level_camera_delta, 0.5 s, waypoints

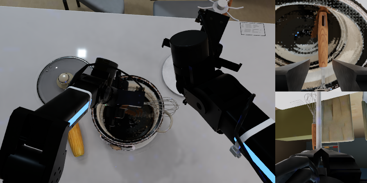R 161 507 328, 33 47 82, -92 -2 38, 0. L -40 782 262, 40 91 13, 12 -19 97, 42. Camera 914, 0 93 36, 100 0 0

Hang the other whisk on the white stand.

R514494477507474497500 L500500500500500500501
